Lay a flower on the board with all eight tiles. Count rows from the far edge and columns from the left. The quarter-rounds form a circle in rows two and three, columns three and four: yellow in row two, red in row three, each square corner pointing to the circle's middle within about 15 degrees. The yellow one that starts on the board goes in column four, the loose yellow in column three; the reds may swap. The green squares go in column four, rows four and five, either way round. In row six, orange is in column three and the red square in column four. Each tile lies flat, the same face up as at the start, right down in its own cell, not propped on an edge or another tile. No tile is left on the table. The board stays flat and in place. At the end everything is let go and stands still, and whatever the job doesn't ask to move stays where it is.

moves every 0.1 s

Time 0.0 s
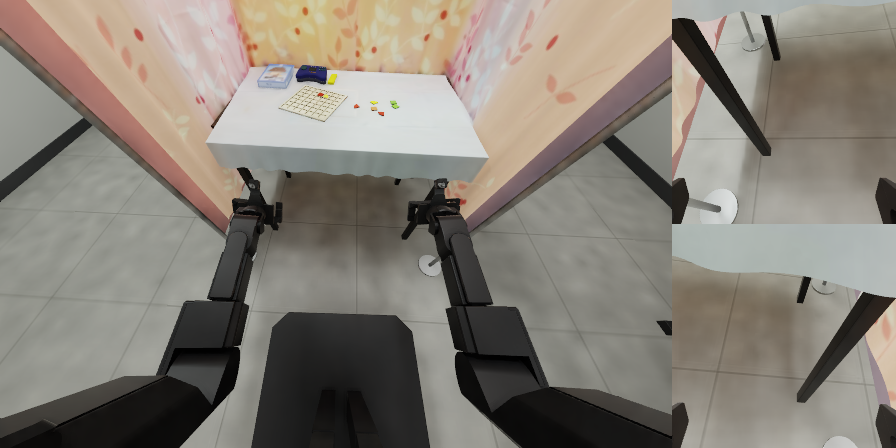C559 R580629349510553585599485498100e585607230 L441633349489555583599517502099e436607230

R500500495 L503500489 B500500502
R500501488 L507502478
R500500477 L513502455
R500501467 L518502440
R501501461 L524500428
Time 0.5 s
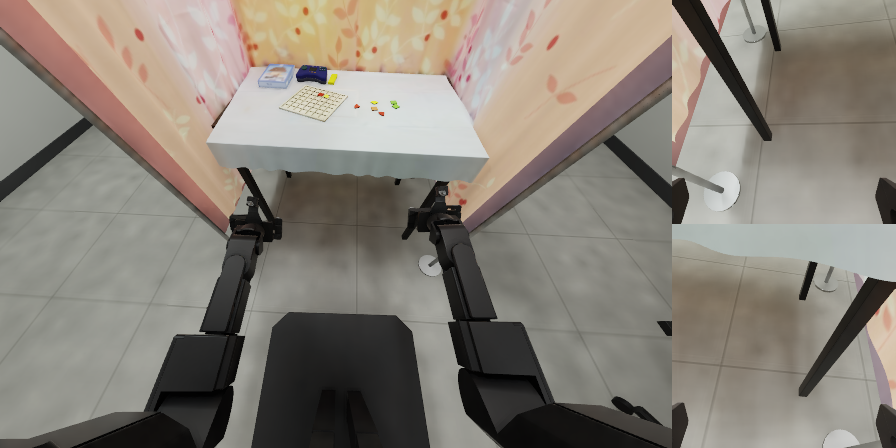C559 R579630341509553585599486499100e585607223 L443634331488555582598518502099e437606214

R502499461 L527497426
R503497463 L527494430
R503497465 L527495434
R503496474 L521495452
R503496481 L517497466
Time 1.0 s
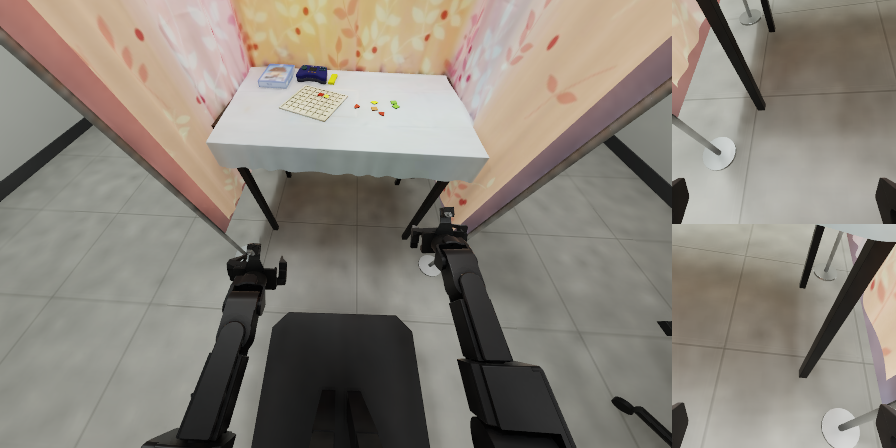C559 R578630325509553584599486499100e585606208 L451634299489556582598517502099e442599185

R503496491 L511497486
R504497495 L508497496
R504498497 L507498499
R504498497 L506498500
R503499497 L506498500
R503499497 L506499500
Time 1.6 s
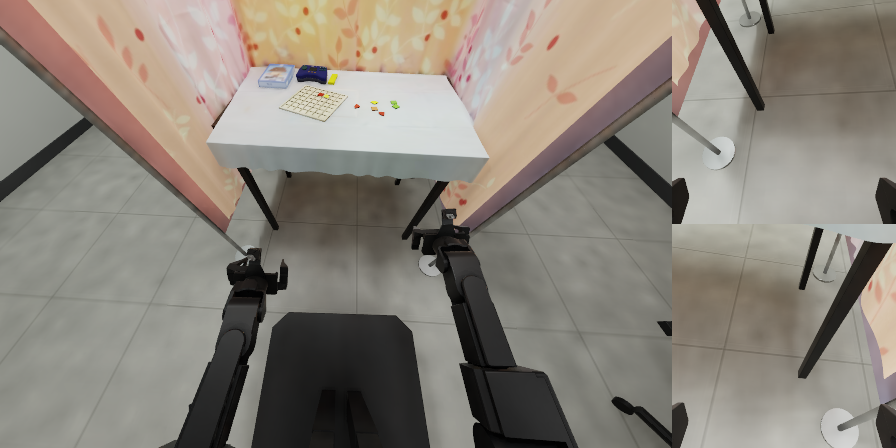C559 R579629324509553585599485499100e585605207 L452633297489555583598517502099e443598182

R502500498 L505499500
L503499500
hold
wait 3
R500493500e500493500 L500493500e500493500
R500485500e500486500 L500486500e500486500
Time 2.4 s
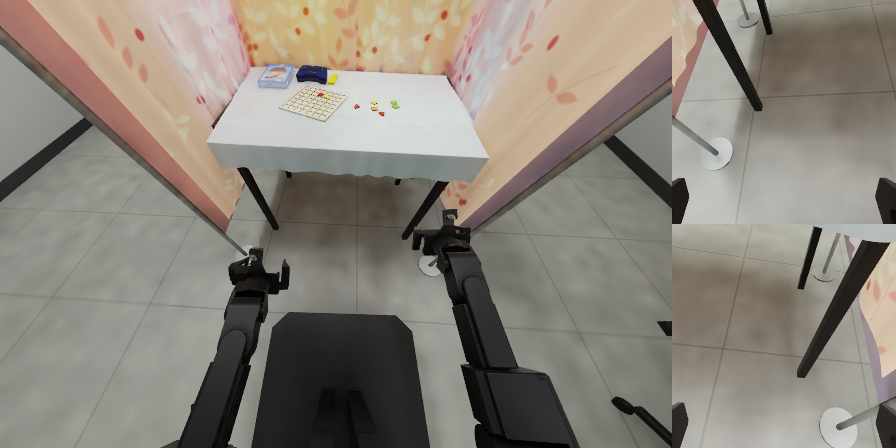C559 R579629324509553585599485498100e586605206 L453633297489555583599517501099e443598182

R500479500e500479500 L500479500e500479500
R500473500e500473500 L500474500e500474500
R500470500e500469500 L500470500e500469500
R500466500e500465500 L500466500e500466500
R500462500e500462500 L500462501e500462500
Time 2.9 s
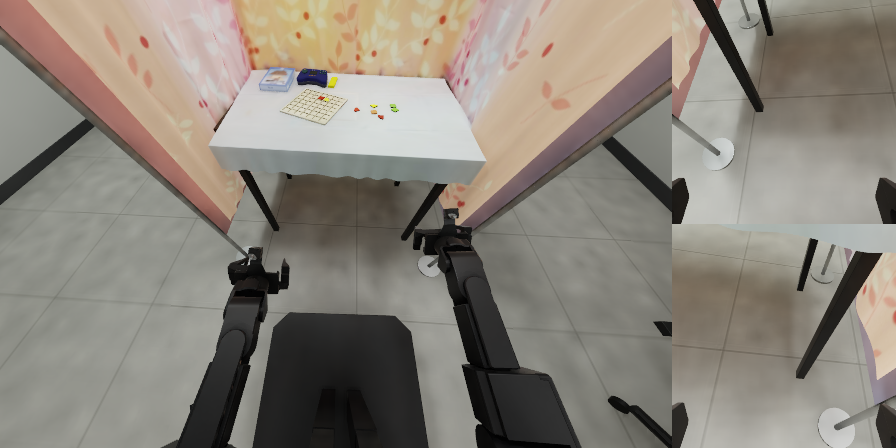C560 R570626322510553584599485498100e576603205 L444630297490555583599517501099e433596182

R499461500e499458500 L500461501e500458500
R499461501e498454500 L500461500e500454501
R498462501e496451500 L499462500e500450500
R498461501e495447499 L499462499e500446500
R498461501e495443499 L498462499e500442500
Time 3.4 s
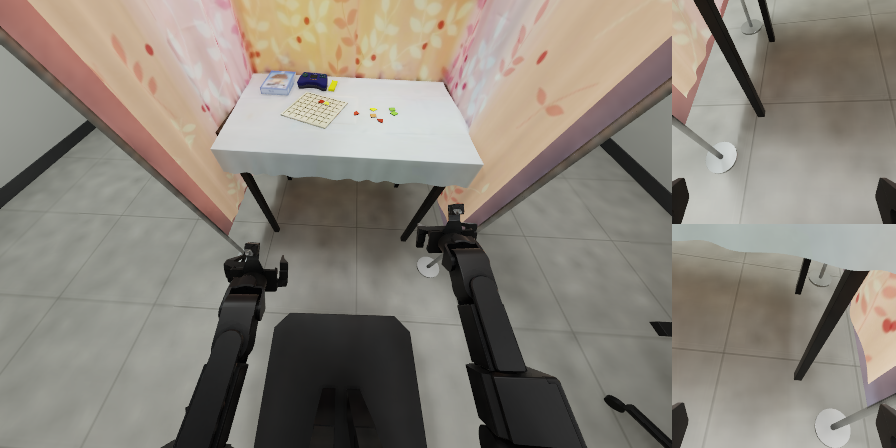C559 R574621323509553584599485499100e583602206 L449624297488555583599516503099e439596181

R498460502e494439499 L498462499e500438500
R498461502e493436499 L498463499e500434501
R497467503e491439499 L498469499e500437501
R498473503e490443499 L498476499e500440501
R498472502e490439499 L498475498e501436501
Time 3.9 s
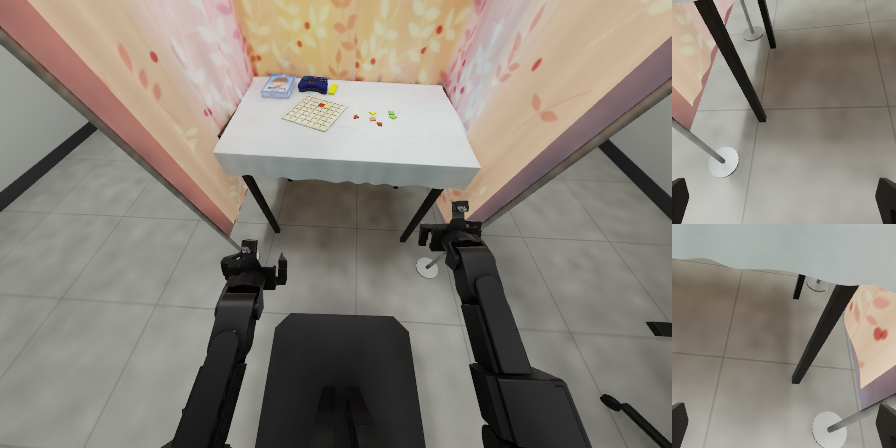C559 R575621324510552585599485498100e583605207 L449624299489554583599516503099e438599182

R497474502e490442499 L498478497e500439501
R497471502e490438499 L498474498e500435501
R498474502e490441499 L498477497e501438501
R498470503e490437499 L498473498e501434501
R497473502e490440499 L498476498e500437501
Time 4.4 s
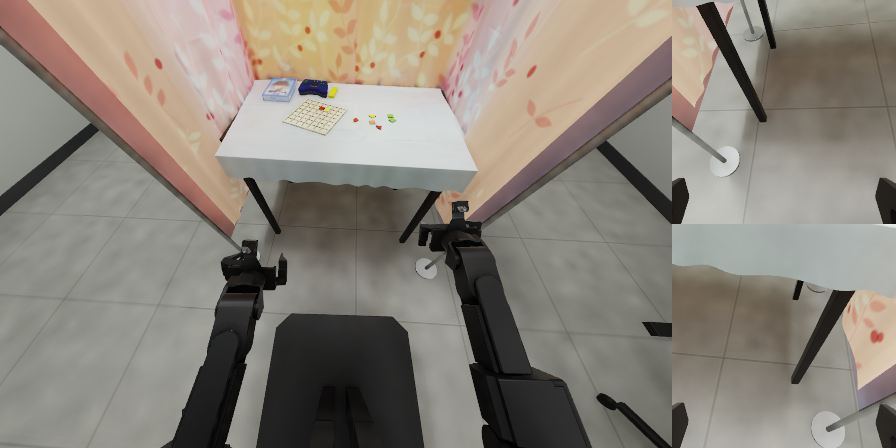C560 R576620322510553584599485497100e584604205 L450623298490555583599516502099e439598182

R497475503e490443499 L497478498e500440501
R498471503e490439499 L498475498e501436501
R498474502e490442499 L498478497e501439501
R497471502e490438499 L497474498e500435501
R497474502e490441499 L497478497e500438501
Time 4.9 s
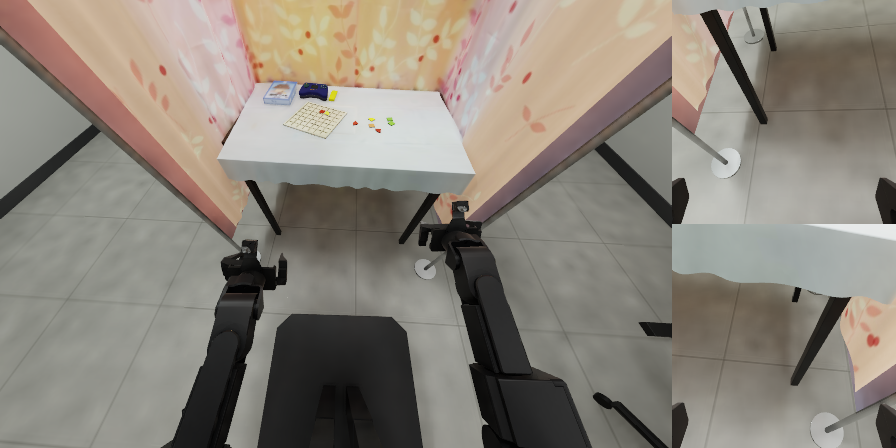C560 R573619318511553584599485496100e580603201 L447622294490554583599516501099e434597179

R498469503e490437499 L498473498e500434501
R498473503e490440499 L498477498e501437501
R497475503e490443499 L498479498e501440501
R498472502e490439499 L497475498e500436501
R498474502e490442499 L497478497e500439501
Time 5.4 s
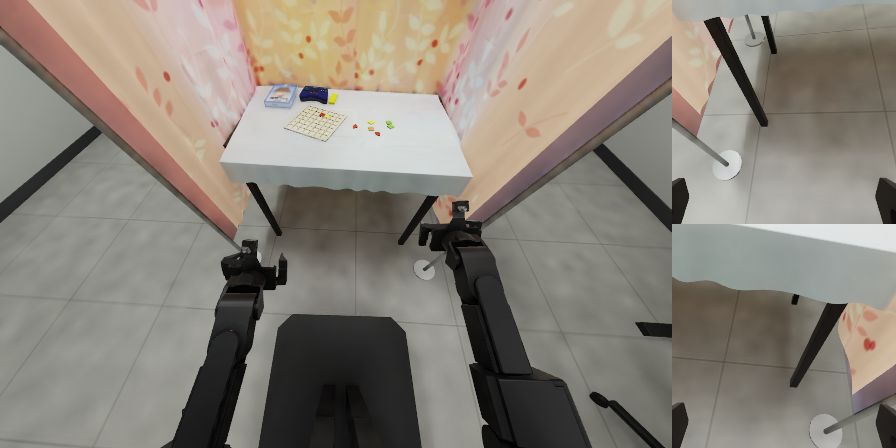C559 R573620324508552585599485499100e583605208 L447623297488554583599516504099e439598181

R497471503e490438499 L497474498e500435501
R497475502e490441499 L498478498e501438501
R498470503e490437499 L498473498e501434501
R498473502e490440499 L497476498e501437501
R497476503e490443499 L497479499e500440501
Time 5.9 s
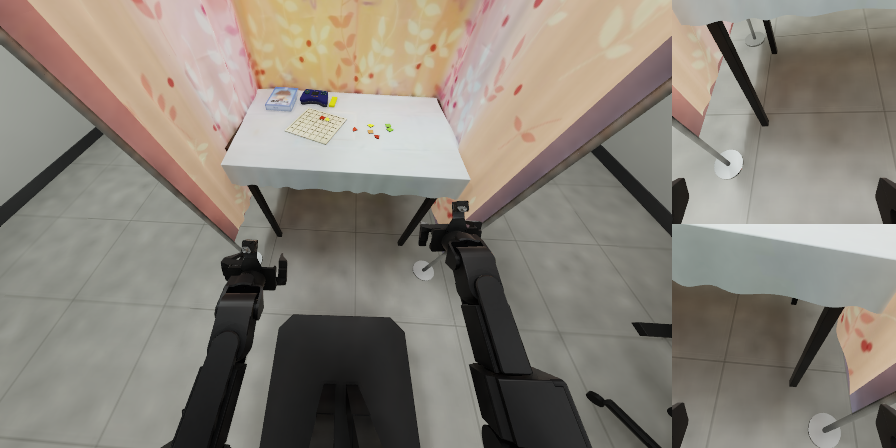C559 R575619322512553584599485496100e581603205 L449622299491554583599516500099e436597184

R497472502e490439499 L497475498e500436501
R498475502e490442499 L497478498e500439501
R498471503e490438499 L498474498e501435501
R498474502e490441499 L498477498e501438501
R497470502e490437499 L497473498e500434501
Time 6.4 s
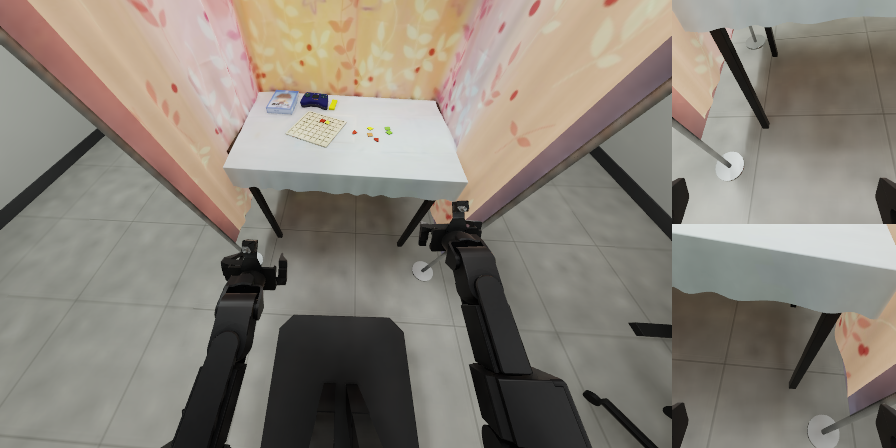C559 R575617321510553584599485497100e583601204 L449619296489555583599516502099e438595180

R498474502e490440499 L497477498e500437501
R497476503e490443499 L497479498e500440501
R498472503e490439499 L497476498e501436501
R498475502e490442499 L498478497e500439501
R498471502e490438499 L497474498e500435501
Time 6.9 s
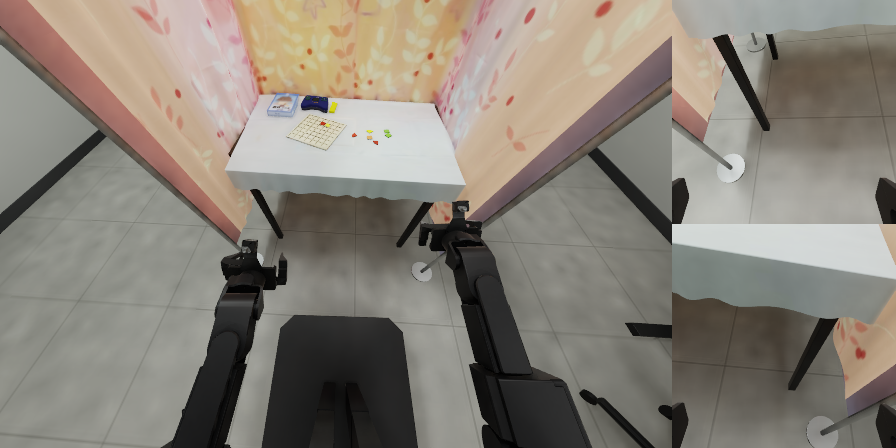C560 R572618324511552584599485496100e578602207 L445621300490554583599516501099e433596184

R497474502e490441499 L498478498e500438501
R497470503e490437499 L498474498e501434501
R498474502e490440499 L498477498e501437501
R498476503e490443499 L497479498e501440501
R498472503e490439499 L497476498e500436501
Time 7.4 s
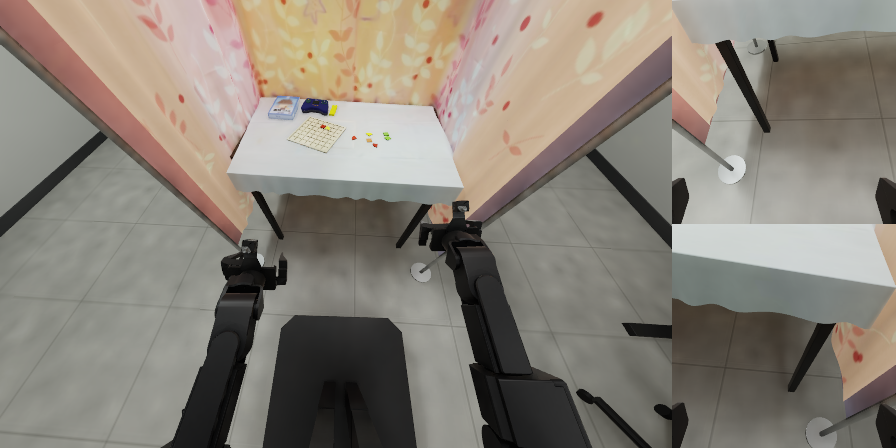C559 R577619320513552584599485494100e581604203 L450622300492554584599516499099e436597184

R497475502e490442499 L497478497e500439501
R497478502e490445499 L497481498e500442501
R497481502e490448499 L498485498e501445501
R497485502e490451499 L497487497e500448501
R498486501e490454499 L497489497e500451501
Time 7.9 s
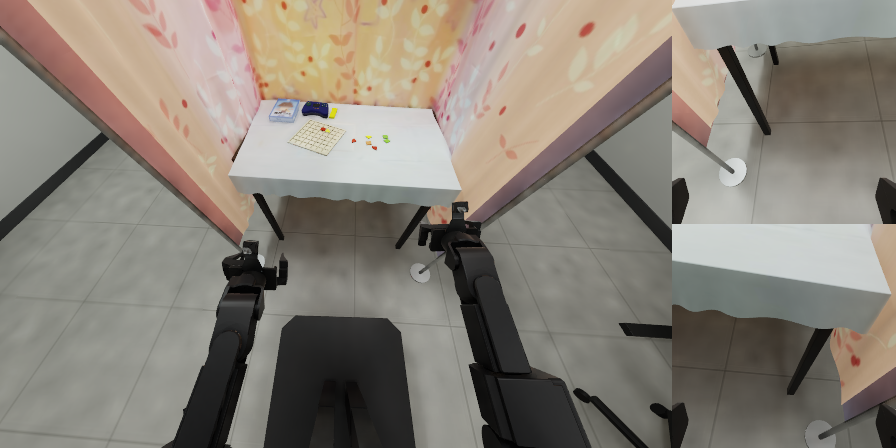C559 R578619321511552585599485497100e584602203 L451621297490553584599516501099e439595181

R498486500e491456499 L497488497e500454501
R497484501e491459499 L498487497e500457501
R497484501e493462499 L498485498e501460501
R499484501e494464499 L499485499e501463501
R500483500e495467499 L499484500e501467501
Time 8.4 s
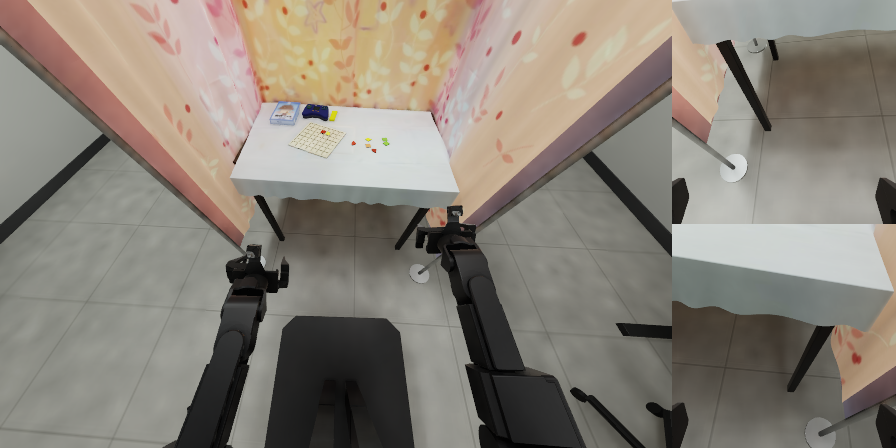C560 R574622321511553584599485497100e580602204 L448626297491555583599517500099e436595181

R499483500e496470499 L499483500e501470501
R499483500e497472500 L499483501e501473501
R500484500e498475500 L499483501e501475501
R500484500e498478500 L499483501e501478501
R500484500e499481500 L500483501e500481500
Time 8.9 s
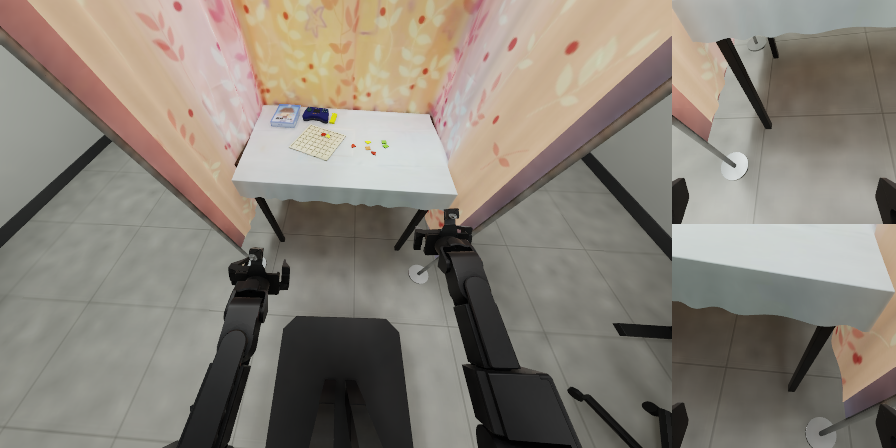C560 R577629322511553584599485497100e582605204 L451632297490555583599517500099e439598182

R500485500e500484500 L500484501e500484501
R500488500e500487500 L500487501e500487500
R500491500e500490500 L500490501e500490500
R500494500 L500493502
R500496501 L500495502
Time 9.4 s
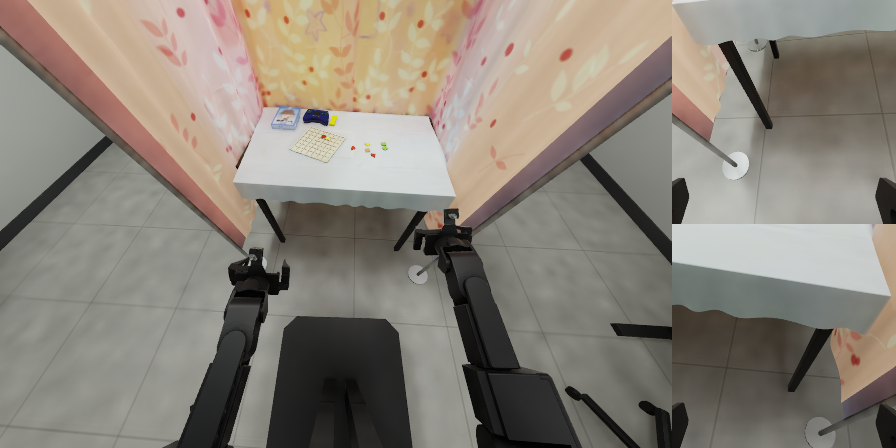C560 R576631322511553584599485497100e581607205 L450635297490556582599517500099e438600182

R501498501 L500497502
R501498501 L500497502
R501498501 L500498502
R501498501 L500498502
L500498501
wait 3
B505500501
B510499503
B515499504
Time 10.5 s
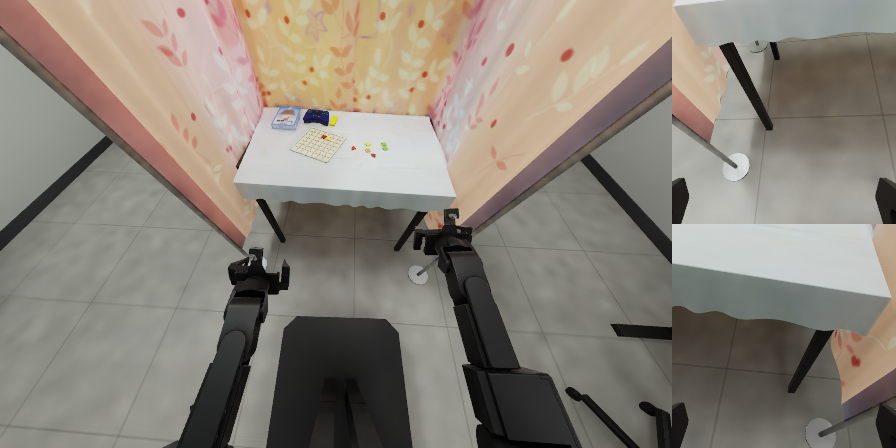C560 R576631323511553584599485497100e581607206 L450634298490555583599517500099e438600183

B519498505
B520498506
B520498506
B520497506
B520497506
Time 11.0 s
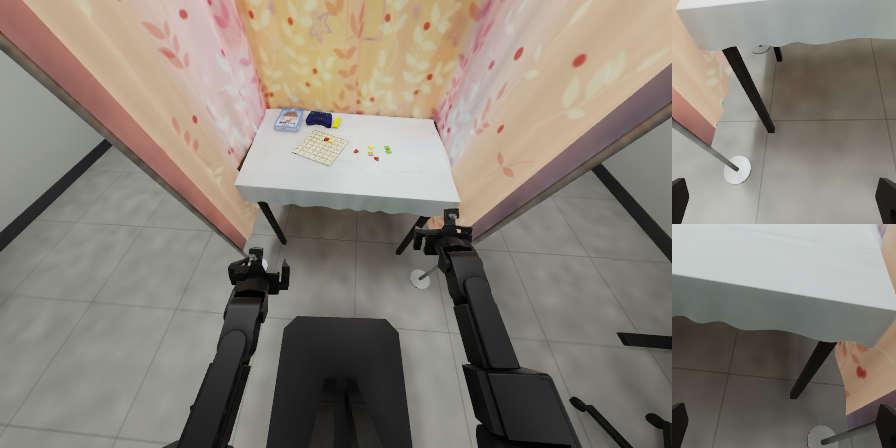C559 R577629323511553584599485497100e582606205 L451633298490555583599517500099e439598183

B520497505
B521497505
B521497505
B521497505
B520497506
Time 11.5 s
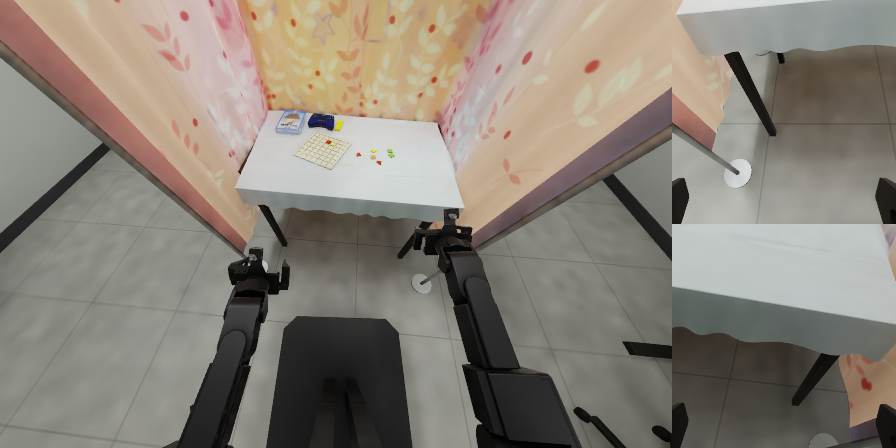C559 R575624328510553584599485498100e582600211 L449627302489555583599517501099e439593186

B520497506
B520497506
B520497506
B520496505
B520496505
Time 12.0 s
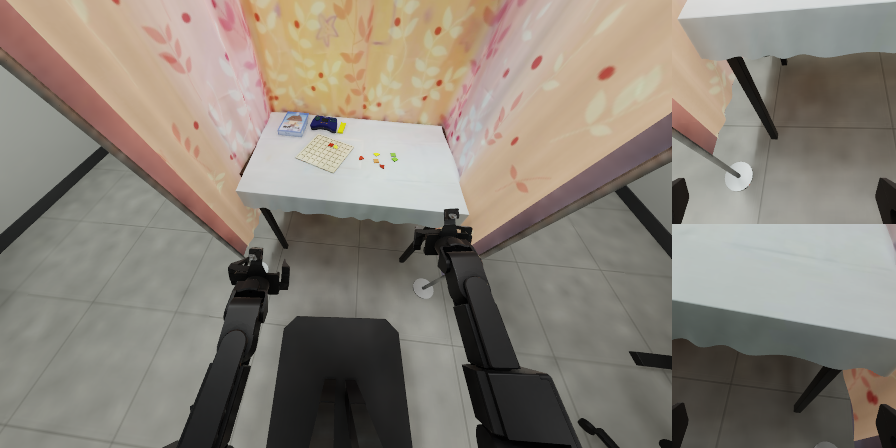C559 R575628323511553584599485496100e579605206 L448632299491555583599517499099e436598184

B520496505
B520497506
B520497506
B520497506
B520497506
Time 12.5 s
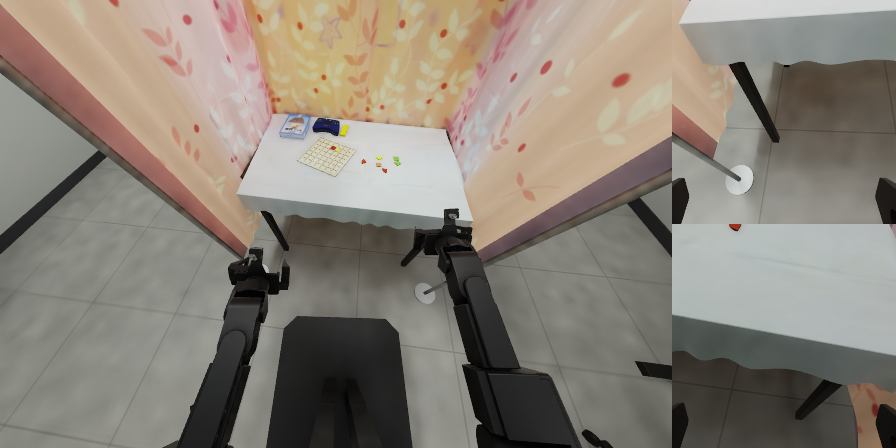C560 R579631319510553584599485497100e584608202 L453635294490555583599517500099e441601178

B521497505
B521497505
B521497505
B520497505
B520497506
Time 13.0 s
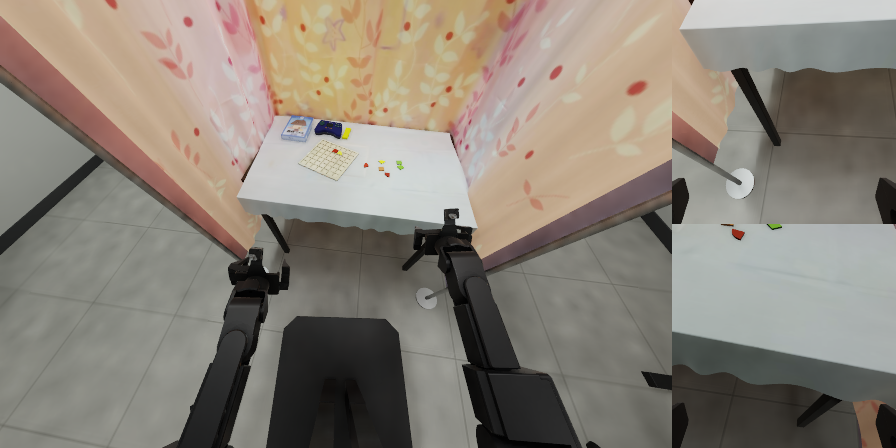C559 R576626321511553584599485497100e581603203 L450630296491555583599517500099e438596181

B520497506
B520496506
B520496506
B520496505
B520497505
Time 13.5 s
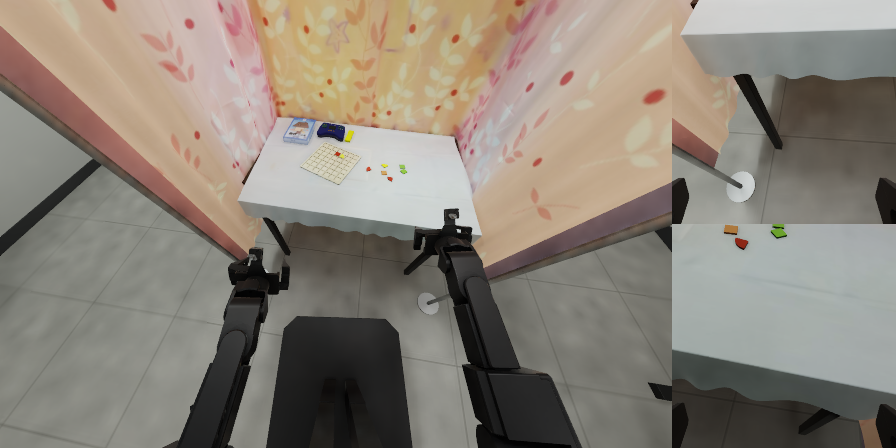C558 R574627326511553584599485496100e579604208 L448631301491555583599517500099e436597186

B520497506
B520497506
B520497506
B520497505
B520497505
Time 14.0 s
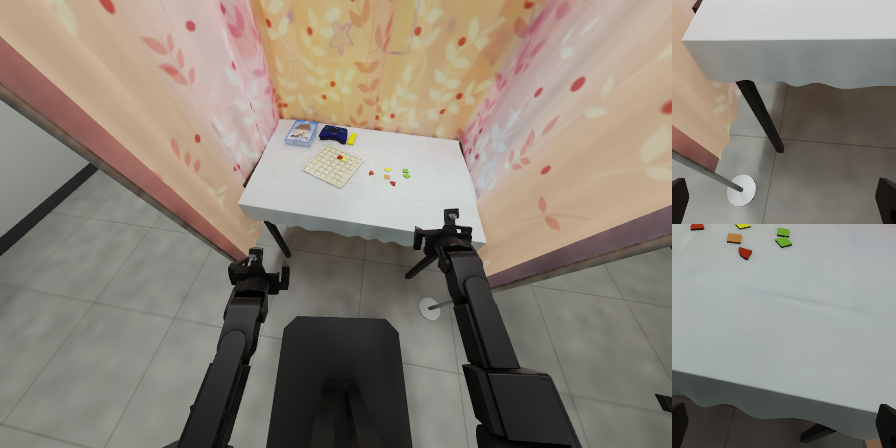C560 R579629325511553584599485497100e584606208 L452633300490555583599517500099e441598185

B520497505
B521497505
B521497506
B521497506
B520497506
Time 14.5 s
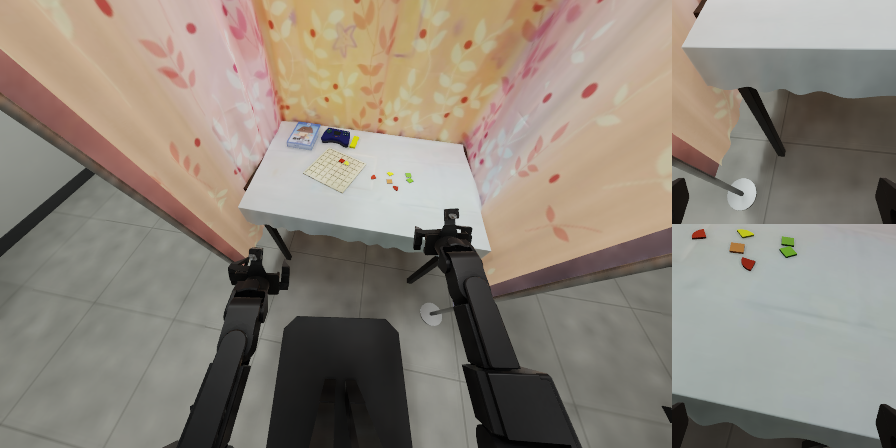C560 R573629324510553584599485497100e579606206 L447633298490555583599517501099e436599183

B520497505
B520497505
B520497505
B520497506
B520498506
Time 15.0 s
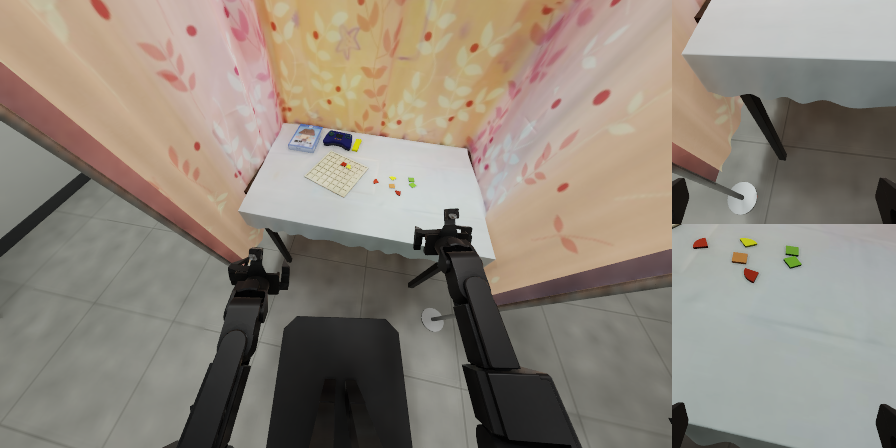C559 R575629326510553584599485497100e581605208 L449633300490555583599517500099e438598185

B520498506
B520498506
B520498505
B520498505
B520498505
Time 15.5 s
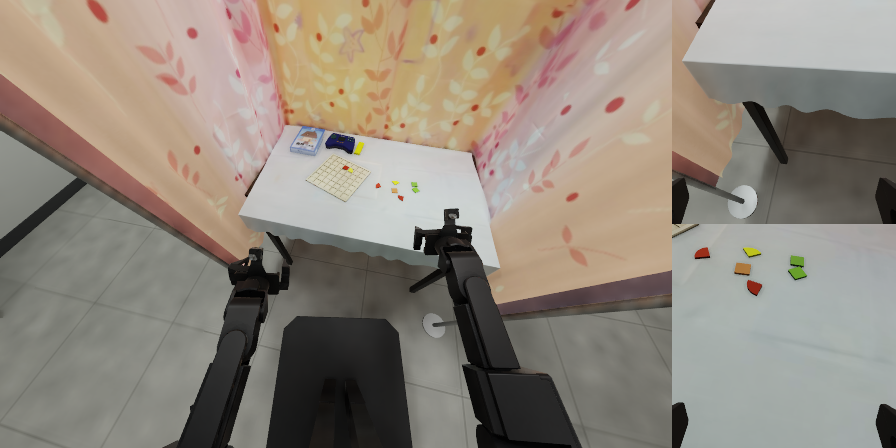C560 R573630324510553584599485497100e579607206 L447634298490555583599517500099e436600183

B521499505
B521499506
B521499506
B521499506
B520499505
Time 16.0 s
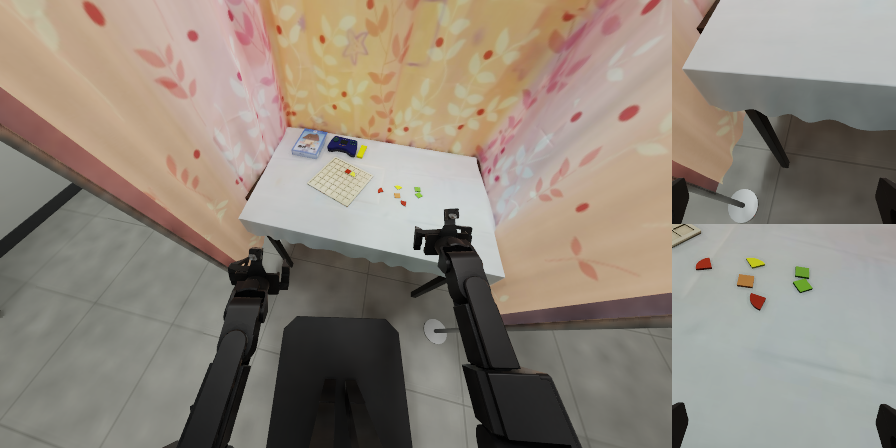C559 R576629326510553584599485497100e581606208 L449633301490555583599517500099e438599185

B520499505
B520499506
B520499506
B521499506
B521500505
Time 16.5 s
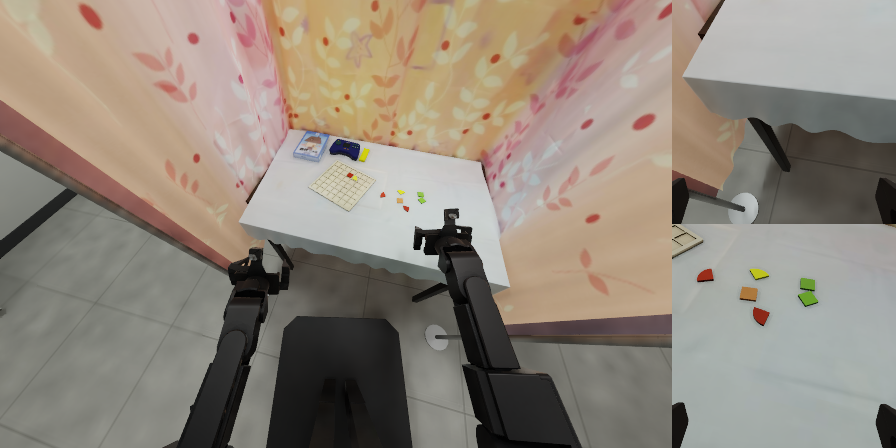C559 R577624326511553584599485496100e581601209 L450628302491555583599517499099e438594187

B521500505
B521500505
B520499506
B520499506
B520499506
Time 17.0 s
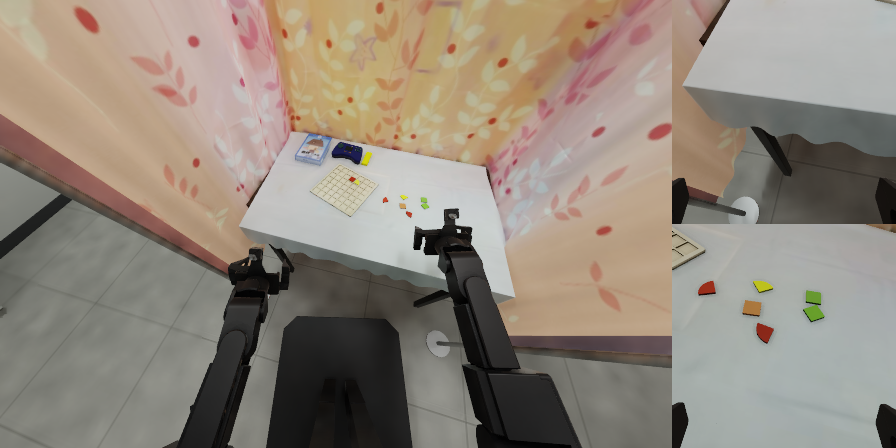C560 R575628324510553584599485497100e581604207 L449631299490555583599517500099e438597183

B520499506
B521499505
B521499505
B521499505
B521499505
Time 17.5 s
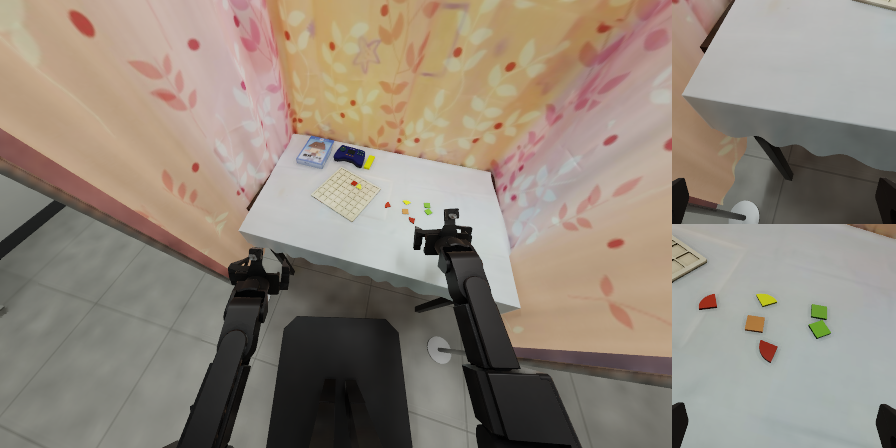C559 R577628324511553584599485496100e581604207 L450631300491555583599517500099e438597184

B521500506
B520500506
B520500506
B520499506
B520499505
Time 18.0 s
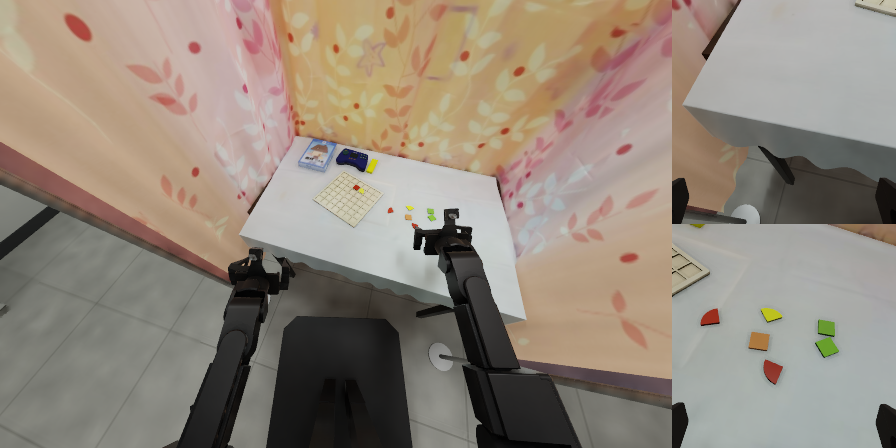C560 R578629322511553584599485496100e582606204 L451633298491555583599517499099e439599183

B521499505
B521499505
B521499505
B521499506
B520499506
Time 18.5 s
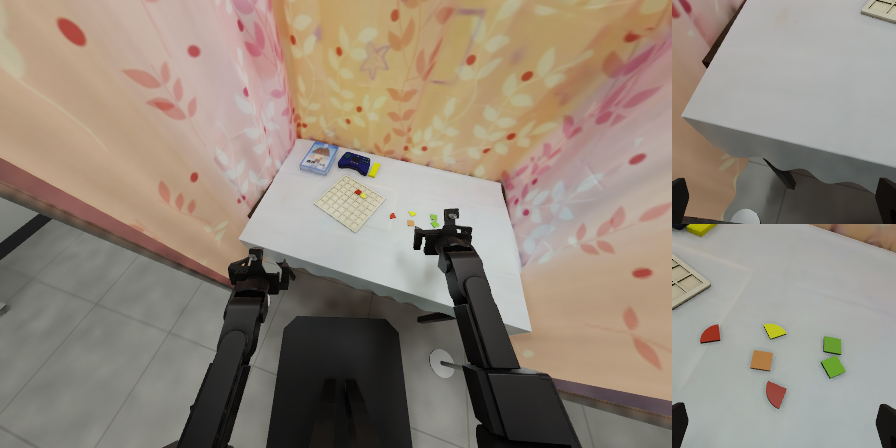C560 R575630321511553584599485496100e579607204 L448634297491555583599517499099e436599182

B520499506
B520499506
B520500505
B521500505
B521500505
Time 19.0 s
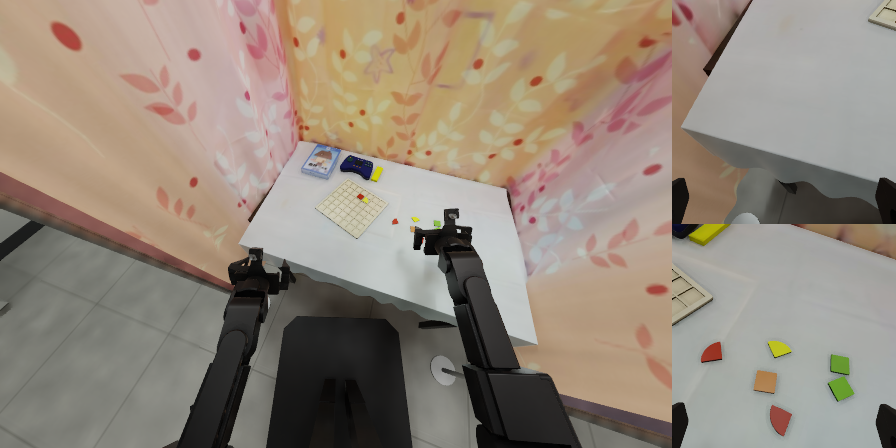C559 R574630325510553584599485497100e579607208 L448634300490555583599517500099e436599185

B521499506
B521499506
B521499506
B520499505
B520499505
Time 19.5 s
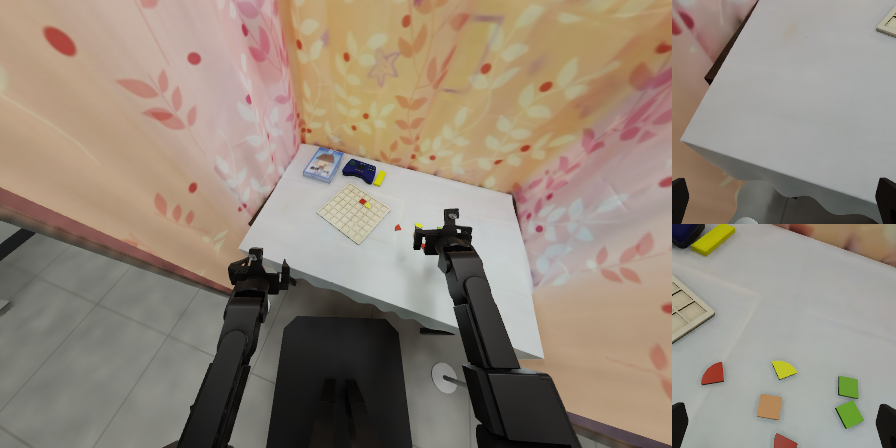C560 R574630322510553584599485497100e580607204 L448634296490555583599517501099e437600181

B520499505
B521499505
B521499506
B521499506
B521499506
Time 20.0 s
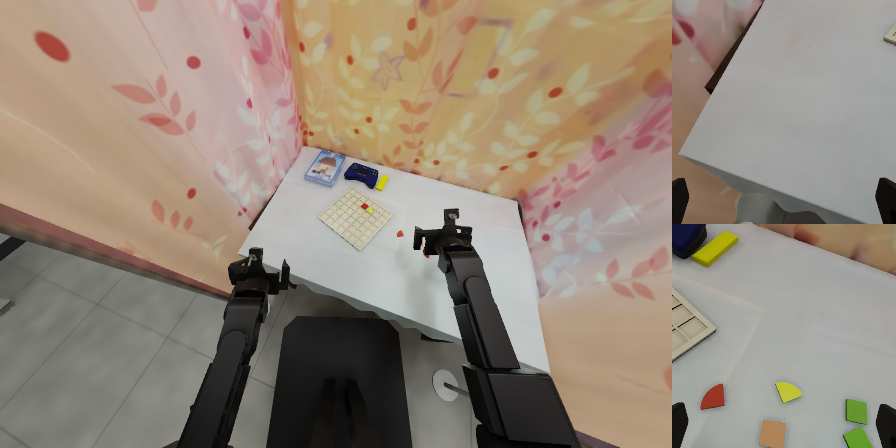C559 R575629324511553584599485497100e580605207 L448632300491555583599517500099e436598184

B521499505
B520499505
B520499505
B520499506
B520500506
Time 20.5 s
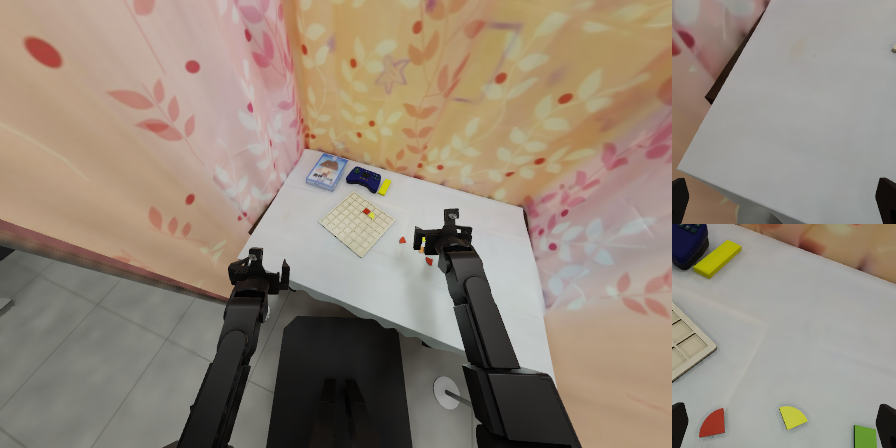C559 R574629325510553584599485497100e579605207 L448632300490555583599517500099e436598185

B521500506
B521500505
B521499505
B521499505
B521499506
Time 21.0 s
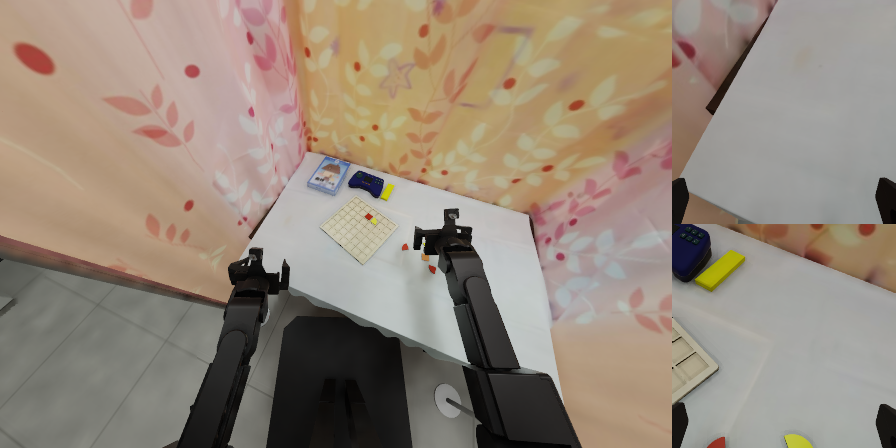C559 R575625326511553584599485496100e580602209 L449629302491555583599517500099e437595186

B521499506
B521499506
B516499504
B510500502
B506500501
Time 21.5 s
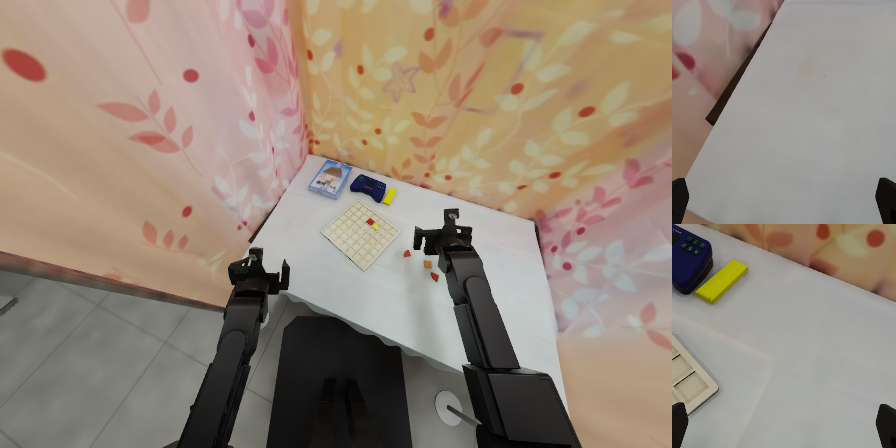C559 R576628322510553584599485497100e582605205 L450632297490555583599517501099e439598181

hold
hold
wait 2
R497498502e501499502
R490493508501497501500e506499509
R477488516501492503500e512498518
